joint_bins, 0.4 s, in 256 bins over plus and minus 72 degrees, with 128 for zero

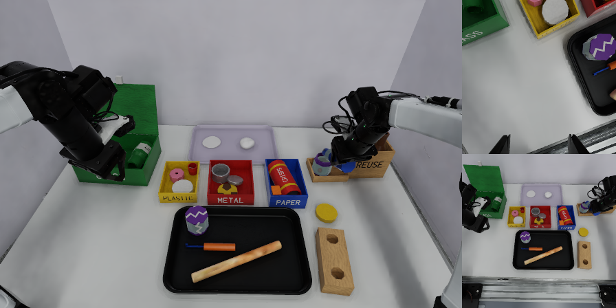R joints 11 110 89 -48 -1 0, 442 -305 125, 36 9 -93, -21 98 1, 44. L joints -29 84 88 -78 -1 -3, 267 263 240, 26 -11 -96, -43 -90 -1, 49. Camera -169 5 677, 75 0 -66, 1 -100 1

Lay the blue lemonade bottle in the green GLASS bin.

128 134 138 123 128 128 0 128 128 127 130 127 126 129
